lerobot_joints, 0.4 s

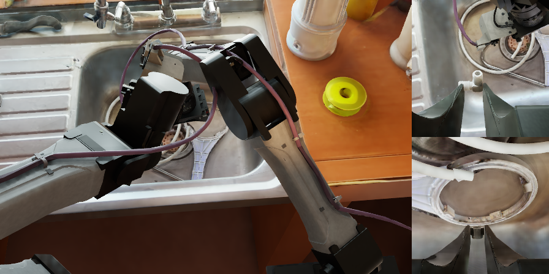R joints 31 152 110 -46 10 -66, 434 -36 -153, 12 -12 -99, 99 13 11, 14. L joints -44 72 40 -11 -37 -6, 292 90 80, 84 3 -54, -18 -92 -34, 18. Camera -117 4 701, 50 -4 -87, -8 -100 0
{"right_j1.pos": 31.5, "right_j2.pos": 152.1, "right_j3.pos": 110.3, "right_j4.pos": -45.7, "right_j5.pos": 9.7, "right_j6.pos": -65.7, "right_grip.pos": 16, "left_j1.pos": -43.6, "left_j2.pos": 71.7, "left_j3.pos": 39.6, "left_j4.pos": -10.6, "left_j5.pos": -37.2, "left_j6.pos": -5.6, "left_grip.pos": 21}

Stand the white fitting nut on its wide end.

{"right_j1.pos": 33.0, "right_j2.pos": 157.9, "right_j3.pos": 117.4, "right_j4.pos": -52.2, "right_j5.pos": 15.7, "right_j6.pos": -80.9, "right_grip.pos": 0, "left_j1.pos": -43.6, "left_j2.pos": 71.7, "left_j3.pos": 39.6, "left_j4.pos": -10.6, "left_j5.pos": -37.2, "left_j6.pos": -5.6, "left_grip.pos": 0}
